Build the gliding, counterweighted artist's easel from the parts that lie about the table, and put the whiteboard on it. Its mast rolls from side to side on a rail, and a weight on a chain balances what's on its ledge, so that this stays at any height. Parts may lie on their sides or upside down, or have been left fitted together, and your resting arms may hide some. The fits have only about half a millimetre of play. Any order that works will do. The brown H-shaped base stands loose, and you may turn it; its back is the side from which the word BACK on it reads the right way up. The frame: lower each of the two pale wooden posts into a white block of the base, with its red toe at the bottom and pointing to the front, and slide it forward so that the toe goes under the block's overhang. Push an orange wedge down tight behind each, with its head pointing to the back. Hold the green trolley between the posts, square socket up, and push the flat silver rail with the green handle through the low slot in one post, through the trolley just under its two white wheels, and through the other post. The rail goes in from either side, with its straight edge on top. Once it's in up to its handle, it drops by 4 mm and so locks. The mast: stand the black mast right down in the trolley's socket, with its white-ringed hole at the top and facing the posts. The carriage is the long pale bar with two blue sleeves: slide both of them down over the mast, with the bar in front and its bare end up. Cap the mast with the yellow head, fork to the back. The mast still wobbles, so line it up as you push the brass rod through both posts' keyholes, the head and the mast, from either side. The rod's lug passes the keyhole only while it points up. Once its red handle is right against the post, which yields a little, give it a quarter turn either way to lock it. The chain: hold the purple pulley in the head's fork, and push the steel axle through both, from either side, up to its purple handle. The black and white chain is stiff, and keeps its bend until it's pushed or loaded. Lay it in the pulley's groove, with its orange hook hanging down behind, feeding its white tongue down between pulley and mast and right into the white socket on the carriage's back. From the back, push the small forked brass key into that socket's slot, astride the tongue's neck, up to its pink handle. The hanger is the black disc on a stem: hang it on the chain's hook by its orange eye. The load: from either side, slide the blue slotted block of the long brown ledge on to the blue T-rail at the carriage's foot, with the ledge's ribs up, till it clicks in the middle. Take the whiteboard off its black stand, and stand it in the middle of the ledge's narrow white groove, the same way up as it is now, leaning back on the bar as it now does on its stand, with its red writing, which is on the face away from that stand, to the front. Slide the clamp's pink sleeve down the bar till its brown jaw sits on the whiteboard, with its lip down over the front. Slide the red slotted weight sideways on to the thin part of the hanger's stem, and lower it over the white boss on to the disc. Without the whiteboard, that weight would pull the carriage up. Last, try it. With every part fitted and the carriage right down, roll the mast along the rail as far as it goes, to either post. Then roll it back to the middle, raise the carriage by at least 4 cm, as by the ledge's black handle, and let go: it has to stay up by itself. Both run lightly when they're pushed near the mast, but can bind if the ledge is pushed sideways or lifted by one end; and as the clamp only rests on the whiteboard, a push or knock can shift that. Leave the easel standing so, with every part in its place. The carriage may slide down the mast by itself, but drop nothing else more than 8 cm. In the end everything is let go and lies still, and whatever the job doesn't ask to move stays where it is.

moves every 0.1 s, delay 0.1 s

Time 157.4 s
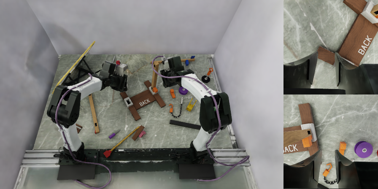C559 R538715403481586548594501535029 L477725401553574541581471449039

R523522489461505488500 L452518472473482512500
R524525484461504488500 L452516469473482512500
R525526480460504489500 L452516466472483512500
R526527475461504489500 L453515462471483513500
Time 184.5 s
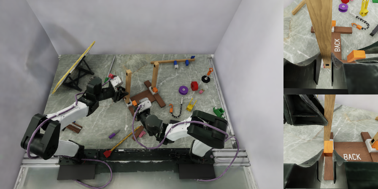C559 R490706361451509586587500550018 L487697377587526542543500410020

L500496501
L500495501
L500495501
L500496501
L500495501
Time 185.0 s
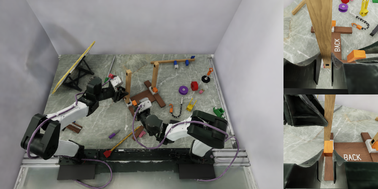C559 R490705361450508586587501550018 L487697377587526542543500410020

L500496501
L500496500
L500496501
L500496501
L500495501
L500496501501500498490
L500495501502501496490
L500495500503501495490
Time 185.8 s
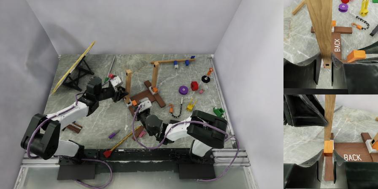C559 R490705361450508586587501550018 L487697378587525542543500410020

L500498500503502494490
L499503498502502494490
L498507497500502494490
L497508498499501496490
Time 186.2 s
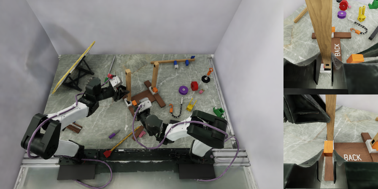C559 R490705361450508586587501550018 L488694377590518541541503409020

L496508499498500497490
L496507499
L496509498
L495511498496499500490
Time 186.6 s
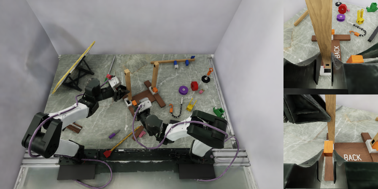C559 R490705361450508586587501550018 L488693377590514541540504409020

L495513498496499500490
L495513498496499501490
L495513498496499501490
L495513498496499501490
